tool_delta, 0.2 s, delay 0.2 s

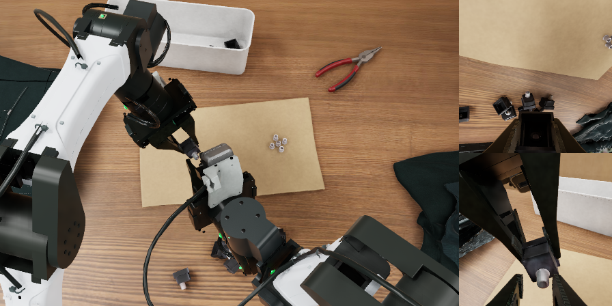R -64 780 344, -49 19 85, 87 9 48, 24. L -82 775 377, 42 89 -18, 80 -27 53, 23. Camera 910, -2 91 42, 100 2 0

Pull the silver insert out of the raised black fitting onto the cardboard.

R500503502501500500499 L500500500500500500477
